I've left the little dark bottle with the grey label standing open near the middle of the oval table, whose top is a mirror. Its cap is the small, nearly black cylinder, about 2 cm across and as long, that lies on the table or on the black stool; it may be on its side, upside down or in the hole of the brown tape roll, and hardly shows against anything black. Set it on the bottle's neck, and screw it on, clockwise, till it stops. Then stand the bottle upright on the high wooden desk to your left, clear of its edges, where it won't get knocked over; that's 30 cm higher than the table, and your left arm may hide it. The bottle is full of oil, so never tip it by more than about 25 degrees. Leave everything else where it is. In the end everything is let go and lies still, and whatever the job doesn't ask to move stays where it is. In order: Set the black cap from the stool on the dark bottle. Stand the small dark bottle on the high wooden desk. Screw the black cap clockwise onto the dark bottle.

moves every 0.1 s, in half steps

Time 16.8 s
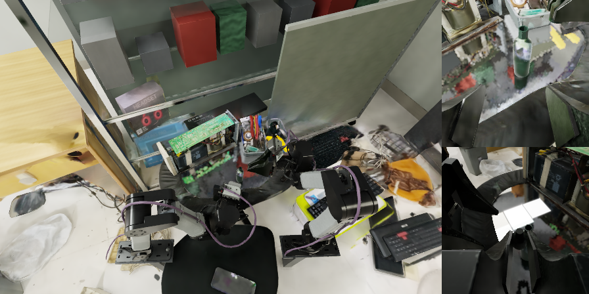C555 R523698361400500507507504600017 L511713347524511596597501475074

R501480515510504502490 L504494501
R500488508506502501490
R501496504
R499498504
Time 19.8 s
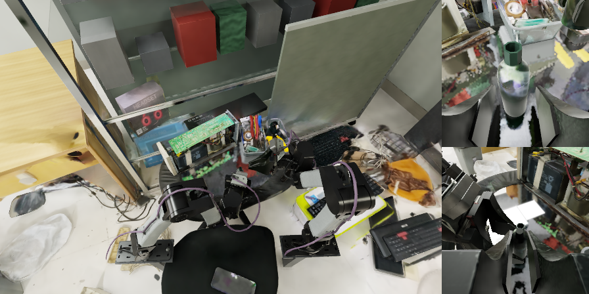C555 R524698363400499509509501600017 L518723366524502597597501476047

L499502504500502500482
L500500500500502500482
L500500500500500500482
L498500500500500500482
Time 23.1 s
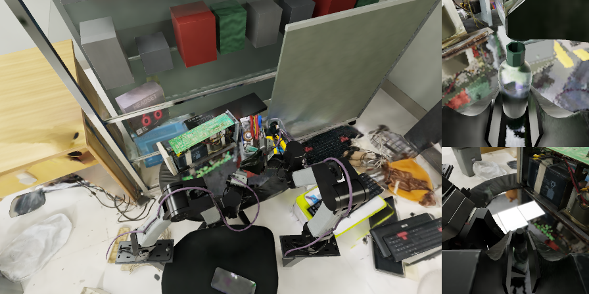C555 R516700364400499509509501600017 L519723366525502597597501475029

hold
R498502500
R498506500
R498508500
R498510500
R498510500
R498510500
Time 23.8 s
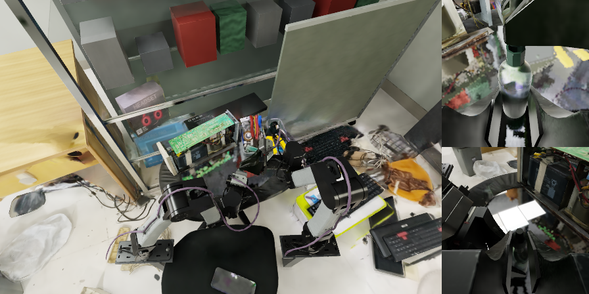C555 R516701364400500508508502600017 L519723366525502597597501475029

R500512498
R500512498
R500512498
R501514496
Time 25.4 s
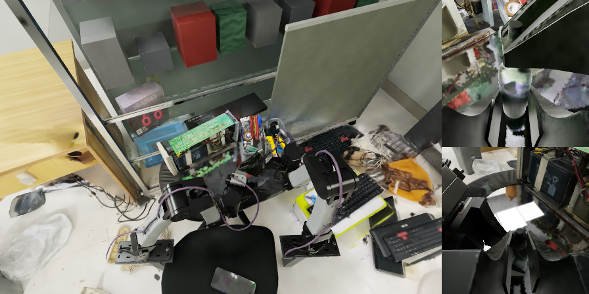C555 R515705364400498507507499600017 L518723366524502597597501476029

R508516494494502499490
R506516493492502498490
R504516491492500498490
R502516492490498498490
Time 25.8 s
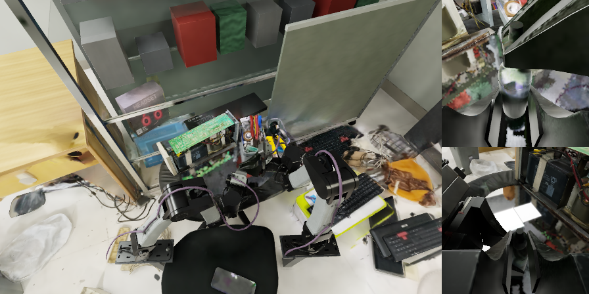C555 R515705364400498508509497600017 L518723366525502597597501475029

R502514492491498496490
R502514492491498496490
R502512492490498498490
R501512494490498498490
R501512494492500498490
R501512494492498498490
R501512494492498498490
R501512494492500498490
R501512494492500498490
R501512494492498498490
R501512494492500498490
R501512494492500498490
R501506494492500498529
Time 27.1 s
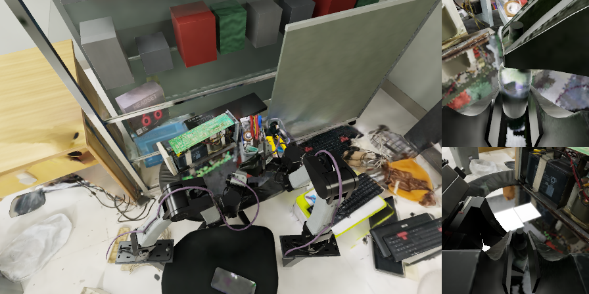C555 R515706364400498509509497600020 L518723366525502597597501475029

R501500494492500498529
R499494498496498493522
R498478510506500491500
R497480512507500487500
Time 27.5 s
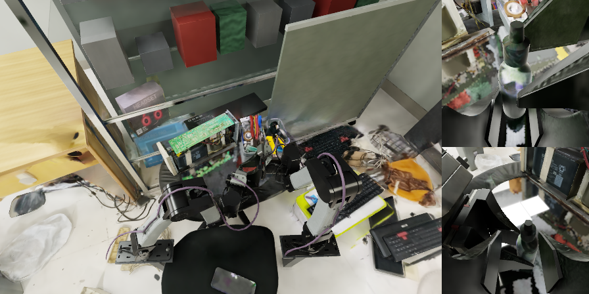C555 R516708362400502507507504600045 L518723366525502597597501475029

R497480514508500485500
R496482518510498484500
R496482518510498482500
R494482517511498480500
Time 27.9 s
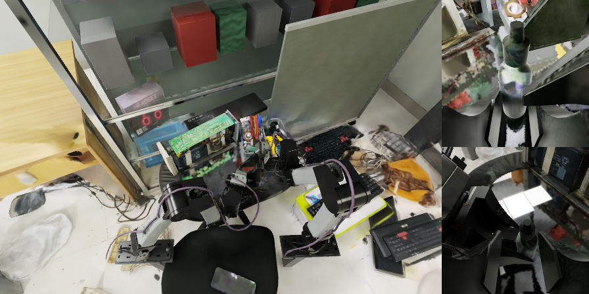C555 R516708362401512505506505600045 L518723366525502597597501475029

R494482515511498478500
R494482515512498474500
R494482515513498472500
R494482515514498468500
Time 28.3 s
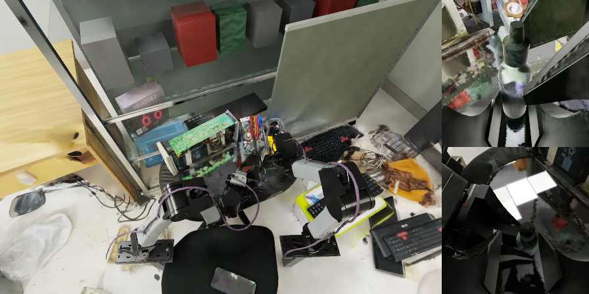C555 R516708362403523501503507600045 L518723366525502597597501475029

R494484515516498465500
R496484516518498459500
R498484516519496455500
R500486516518496451500
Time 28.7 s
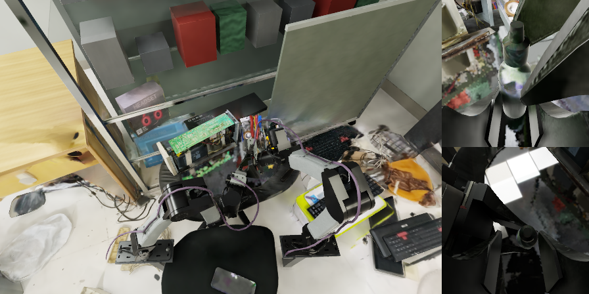C555 R515709362409542499502506600045 L518723366524502597597500476029

R502486519518494449500
R499486520518492451500
R499484520518492451500
R501484521518492451500
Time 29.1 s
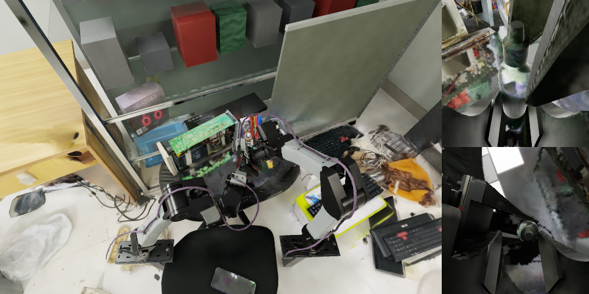C555 R516709361424564495498505600045 L518723366524502597597500476029

R501484523518492451500
R501482523518492451500
R501482523518492451500
R497480522519490453500
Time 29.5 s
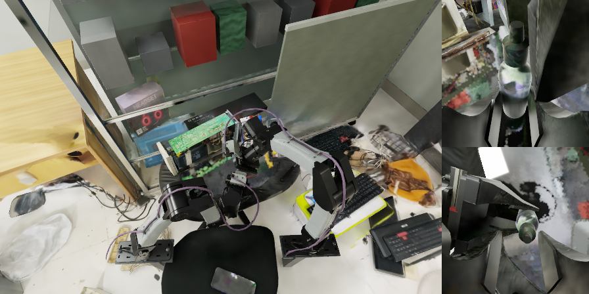C555 R517711362442581493497506600045 L518723366524502597597500476029

R491478521519488455500
R490476516518488457500
R487478513516486457500
R489478510516486457500
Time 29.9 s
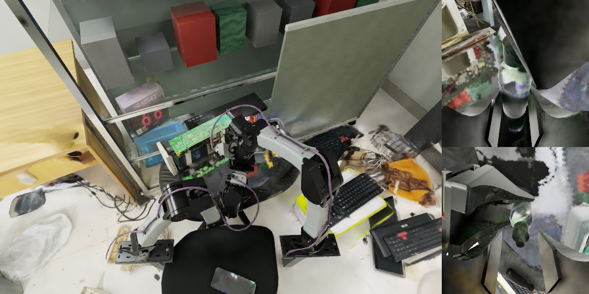C555 R518711364468594494492503600045 L518723366524502597597501476029

R488478507513490470500
R488480506511494486500
R485484503509496498500
R481486504508496502500
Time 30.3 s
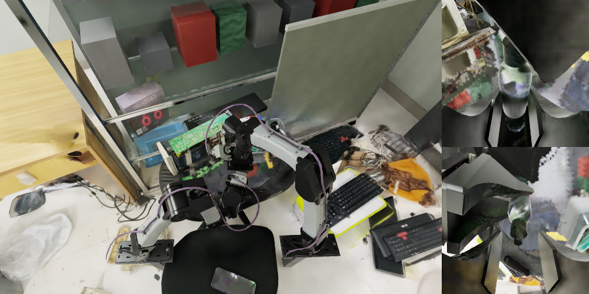C555 R519710364477597495490503599045 L518723366524502597597502476029

R479486503508496502500
R478486505508496502500
R479486503507496504500
R479488503505498505500
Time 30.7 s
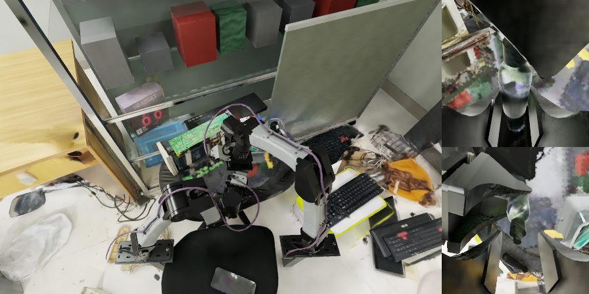C555 R518709364480598498489500599045 L518723366524502597597502476029

R481492502503498507500
R483492502501500506500
R487494503501500506500
R489496502501502506500
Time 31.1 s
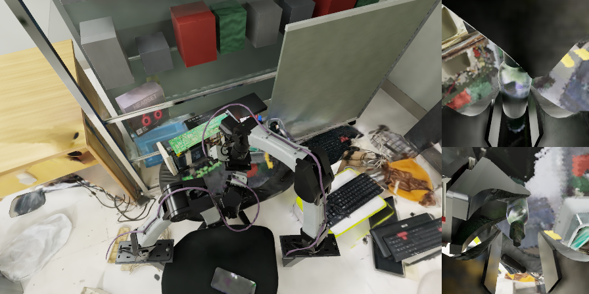C555 R517709364479598498488499599045 L518723366525502597597502475029

R495496503
R495498503
R495498503
R495498503
R497498503
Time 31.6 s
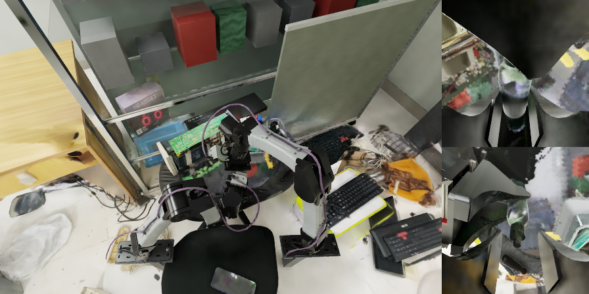C555 R516709364478598498488500599045 L518723366525502597597502475029

R499498504
R501498504
R501498504
R503498505
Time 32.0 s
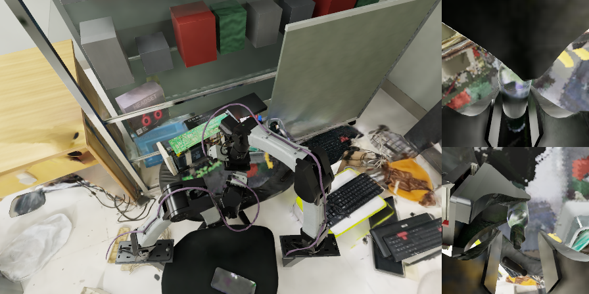C555 R516709364477597497488500599045 L518723366525502597597502475029

R503498505
R503498505
R503498505502500500491
R503498505502500500491
R505498505502500499488
R505498505502500499493
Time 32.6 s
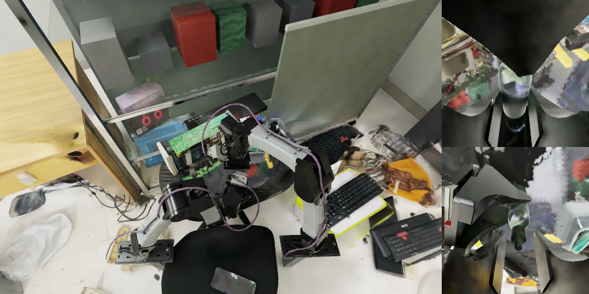C555 R515709364477597497488500599032 L519723366525502597597501475029

R505498505
R503498505
R503498503
R503498503
R503498503
R503498503
R503498503
R503498503
hold
R502498500502500492500
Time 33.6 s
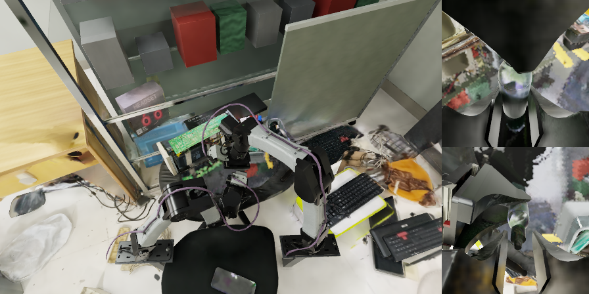C555 R516709364477597497488500599030 L519723366525502597597501475029

R504498499503502486500
R504498499503502478500
R503496495502504474500
R502500492499506469500
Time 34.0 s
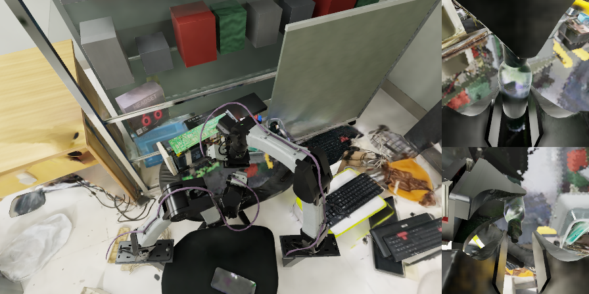C555 R516706365483599502488496599030 L519723366525502597597501475029

R509512490496508466500
R513518489493508468500
R515516489494508474500
R512512491494506480500
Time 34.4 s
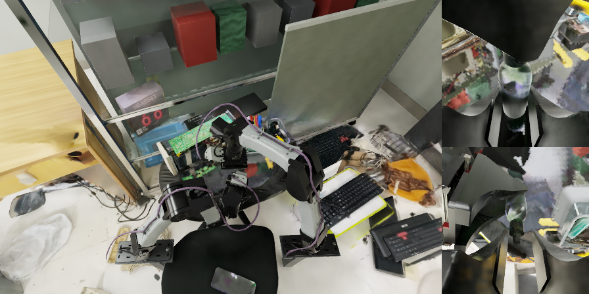C555 R516707364493600502490497599030 L519723366525502597597501475029

R508510492495504486500
R504510493494502488493
R500512492494502490493
R500512492494502490486
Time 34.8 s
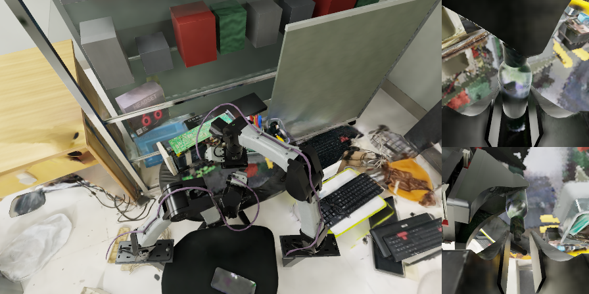C555 R517707364496600502491497600022 L519723366525502597597501475029

R499512494494502492486
R501508494495502495488
R500506498497502497490
R500506498499500498493
